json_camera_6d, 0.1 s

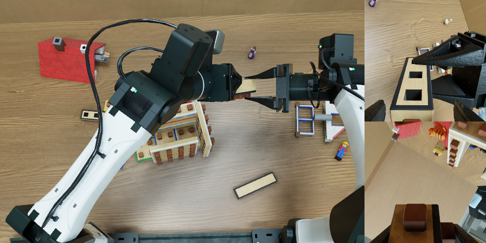R 154 -76 698, -90 -3 43, 4 99 17, 42. L 92 -84 628, 66 -16 73, 75 7 -66, 50. Camera 906, 0 -34 -94
{"right": {"position": [0.154, -0.076, 0.698], "rotation": [0.433, -0.167, 0.886, 0.042, 0.985, 0.166], "gripper": 0.042}, "left": {"position": [0.092, -0.084, 0.628], "rotation": [-0.053, -0.984, -0.170, 0.751, 0.073, -0.657], "gripper": 0.050}}

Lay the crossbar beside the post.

{"right": {"position": [0.155, -0.078, 0.695], "rotation": [0.433, -0.185, 0.882, 0.044, 0.982, 0.184], "gripper": 0.000}, "left": {"position": [0.103, -0.084, 0.647], "rotation": [-0.060, -0.986, -0.158, 0.764, 0.056, -0.643], "gripper": 0.051}}
